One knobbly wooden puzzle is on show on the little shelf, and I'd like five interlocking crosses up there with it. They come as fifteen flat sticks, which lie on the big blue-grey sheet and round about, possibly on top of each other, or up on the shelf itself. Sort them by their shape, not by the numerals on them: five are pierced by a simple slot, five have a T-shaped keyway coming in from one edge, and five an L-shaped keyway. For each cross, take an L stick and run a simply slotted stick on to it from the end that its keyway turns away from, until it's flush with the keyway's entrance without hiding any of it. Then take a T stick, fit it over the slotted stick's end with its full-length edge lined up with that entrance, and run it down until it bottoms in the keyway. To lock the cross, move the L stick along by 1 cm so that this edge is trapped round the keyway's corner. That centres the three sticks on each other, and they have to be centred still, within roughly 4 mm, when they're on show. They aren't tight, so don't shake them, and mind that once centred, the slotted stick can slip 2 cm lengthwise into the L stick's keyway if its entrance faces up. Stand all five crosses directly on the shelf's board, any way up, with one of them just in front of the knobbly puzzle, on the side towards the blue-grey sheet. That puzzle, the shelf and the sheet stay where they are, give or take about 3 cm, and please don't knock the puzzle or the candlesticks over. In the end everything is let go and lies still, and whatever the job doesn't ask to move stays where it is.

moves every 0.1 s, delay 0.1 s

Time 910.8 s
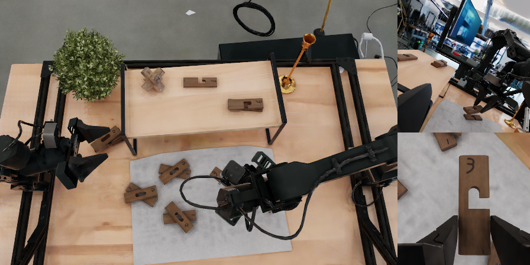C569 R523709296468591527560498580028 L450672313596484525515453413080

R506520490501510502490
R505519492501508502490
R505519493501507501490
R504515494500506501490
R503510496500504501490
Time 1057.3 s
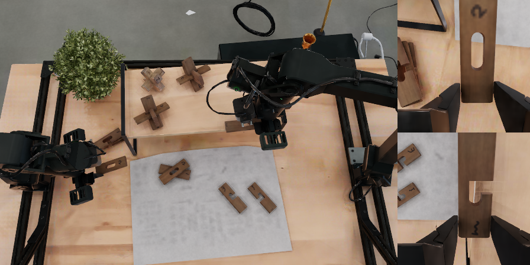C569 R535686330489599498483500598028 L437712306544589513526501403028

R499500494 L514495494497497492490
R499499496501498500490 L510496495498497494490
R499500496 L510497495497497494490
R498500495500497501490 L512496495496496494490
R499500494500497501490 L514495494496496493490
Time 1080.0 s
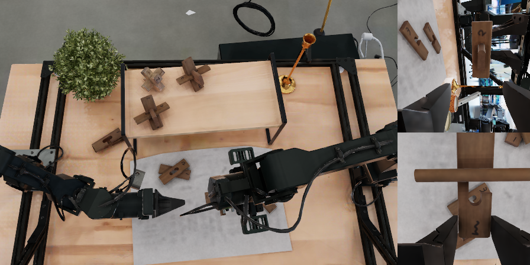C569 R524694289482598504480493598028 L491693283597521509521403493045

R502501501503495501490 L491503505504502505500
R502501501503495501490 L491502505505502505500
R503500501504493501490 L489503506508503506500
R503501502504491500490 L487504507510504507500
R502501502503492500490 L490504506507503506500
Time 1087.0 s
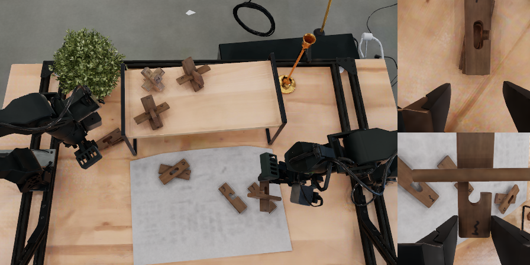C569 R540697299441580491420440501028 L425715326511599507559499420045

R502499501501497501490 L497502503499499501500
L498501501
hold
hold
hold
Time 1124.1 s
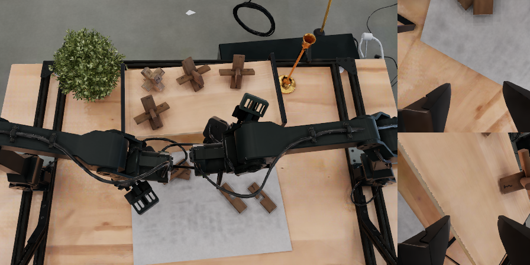C569 R521682330494574567533438571042 L460700296498600500562501421045

R500506490495484487500
R500507490495484487500
R500507490496484488500
R500507491496484488500
R500507491496484488500
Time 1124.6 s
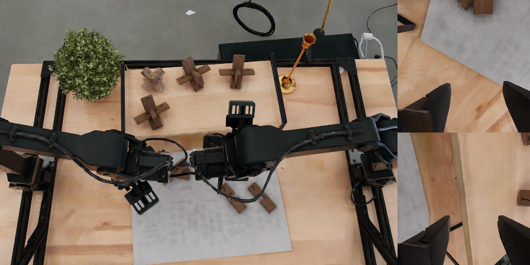C569 R521685326494580559498440580042 L460700296498600500562501421045

R500507491495483488500
R500508490495483488500
R500509490496483489500
R500510490496482489500
R500510491495482489500
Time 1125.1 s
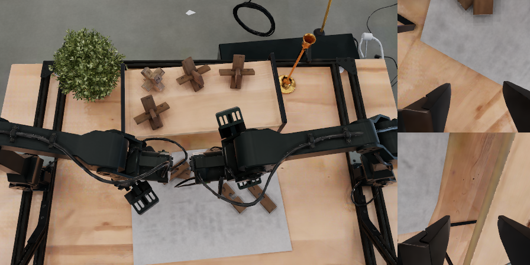C569 R522689321495586552463451579042 L460700296498600500562501421045

R500509491495482490500
R500509491496482491500
R500510491496482491500
R500510490495482490500
R499510491495482491500
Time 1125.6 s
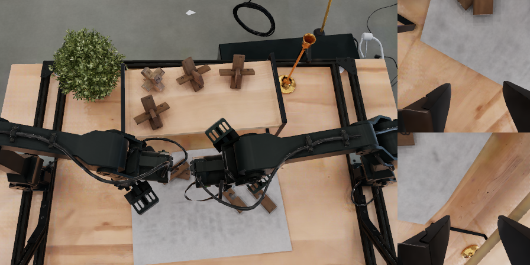C569 R522694316496590543433466566042 L460700296498600500562501421045

R500510492495482491500
R500511492496482492500
R500511491496481492500
R500511492495481492500
R499510491495481493500
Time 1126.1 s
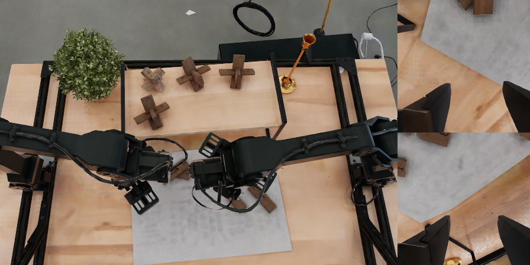C569 R522699312497594534412482543042 L460700296498600500562501421045

R500511491495481493500
R500512492495481494500
R500512492495481494500
R499511492495481494500
R499510492495480494500
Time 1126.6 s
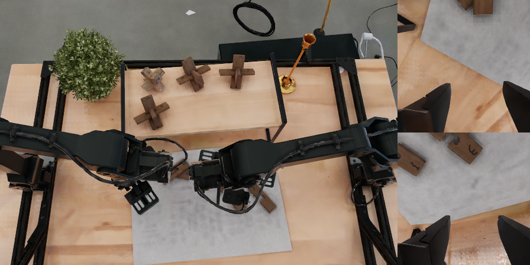C569 R522704307499597525401495513042 L460700296498600500562501421045

R499511493495480495500
R500512493495480496500
R500512493495481496500
R499512492494481496500
R499511493494480496500
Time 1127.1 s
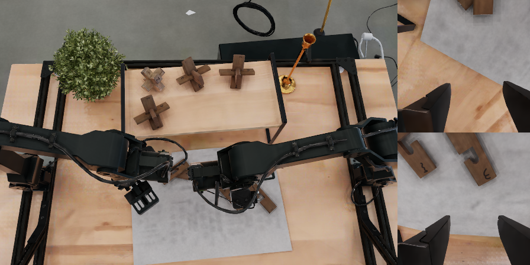C569 R522710304500599516402504479042 L460700296498600500562501421045

R499511493495480497500
R499509495496483498500
R499507496497488498500
R500506497497491499500
R500505497497493499500
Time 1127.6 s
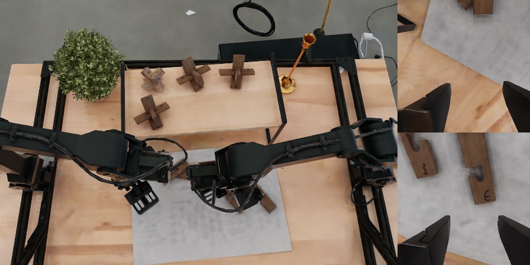C569 R522714301502600508412505453042 L460700296498600500562501421045

R499505497498493499500
R499504497498493500500
R500504498498494499500
R499504497498494499500
R499502499499496500500
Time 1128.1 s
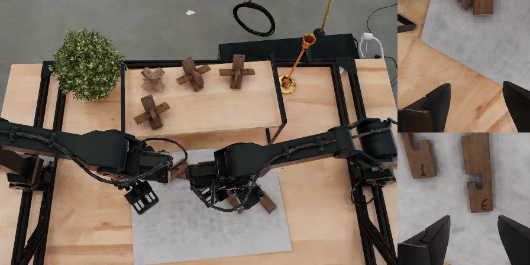C569 R522717299502600504418504443042 L460700296498600500562501421045

hold
hold
hold
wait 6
R499503498500498500500
R498505497499497500500
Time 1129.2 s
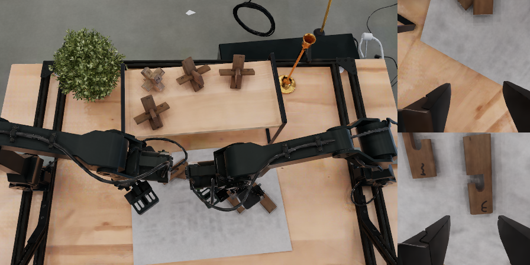C569 R522717299503600503420504441042 L460700296498600500562501421045

R499507496499496499500
R500506496499496499500
R500505497499497499500
R499505497499497500500
R499505497499497500500
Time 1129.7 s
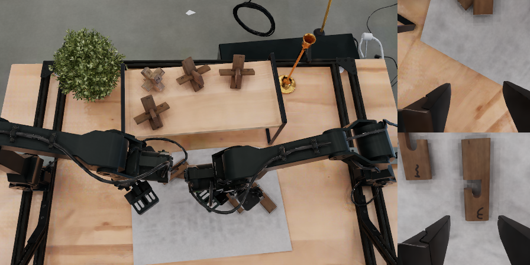C569 R521720298503600502423504436042 L460700296498600500562501421045

R499504497
R500502499
hold
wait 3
R498507501500499500500
R496511502
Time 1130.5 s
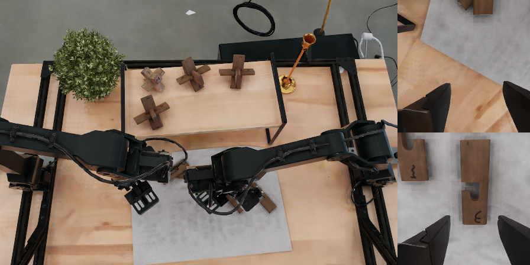C569 R521721297503600501425503434042 L460700296498600500562501421045

R496513502499498500500
R497510502
R498506501
R499505500
R500505500
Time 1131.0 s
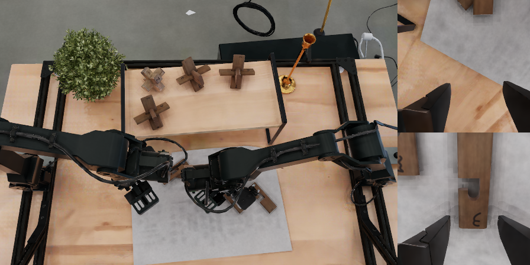C569 R519726298503600500426502433042 L460700296498600500562501421045

R500506500
R501506500
R500506500
R500506500
R500504500
